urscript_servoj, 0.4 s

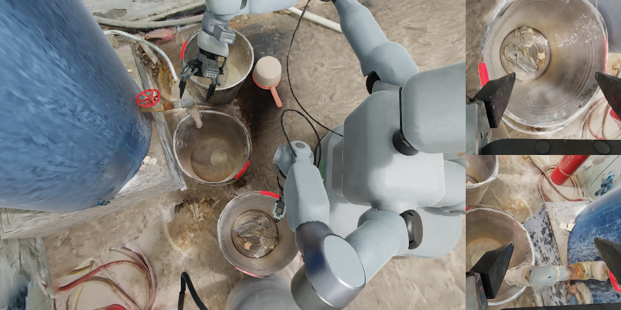R joints 40 36 -55 84 38 -7 -68, 572 -113 677, 26 67 -69, 85 18 50, 84. L joints 108 69 -78 -130 -16 -21 75, 249 188 470, -3 44 -90, 32 86 40, 79. Camera 408 255 1516, 3 -24 -97, -99 -11 0
servoj([0.6981, 0.6307, -0.9640, 1.4738, 0.6556, -0.1172, -1.1898]) # right
rq_move(44) # right
servoj([1.8883, 1.2057, -1.3590, -2.2756, -0.2871, -0.3720, 1.3102]) # left
rq_move(55) # left

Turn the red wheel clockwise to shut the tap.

servoj([0.8054, 0.6746, -1.2232, 1.4318, 0.9997, -0.1262, -1.0221]) # right
rq_move(46) # right
rq_move(54) # left
